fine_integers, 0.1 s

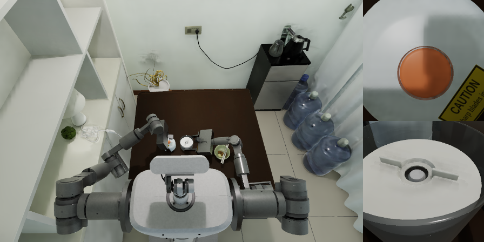R 490 -38 39, 16 90 -41, 98 -18 -1, 88. L 489 85 37, 0 -24 -97, -100 0 0, 93. Camera -175 -11 1306, 56 1 -83, -1 -100 -2
49020,-3754,3889,-16708,-13929,-10733,8843,48865,8452,3713,20959,-20968,2565,9317

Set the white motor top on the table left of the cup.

49026,-3754,3893,-16704,-13936,-10736,8181,48906,8474,3706,20972,-20983,2572,9400
